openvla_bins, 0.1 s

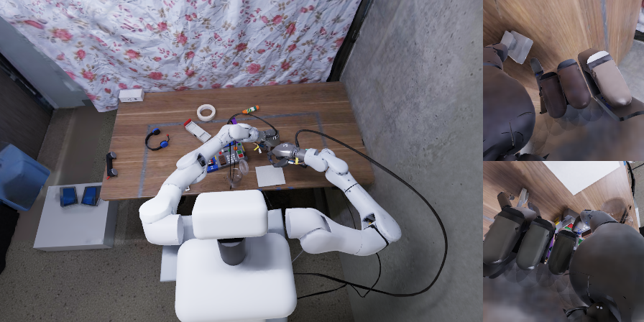R 148 15 1289, -31 54 78, 32 83 -45, 0, tips -37 -152 228, -39 -159 232, -20 -140 138, -1 -142 133, 16 -149 128. L 155 -84 1471, -13 -2 99, 93 -36 11, 32, tips -85 141 213, -86 188 218, -43 152 124, -25 150 119, -8 162 112. Camera 1305, -1 -47 -88

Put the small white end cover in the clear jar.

128 128 128 128 128 128 0 128 128 128 128 128 128 128 128 128 128 128 128 128 128 128 128 129 129 128 128 128 83 128 128 128 128 128 128 128 128 128 128 128 128 128 128 128
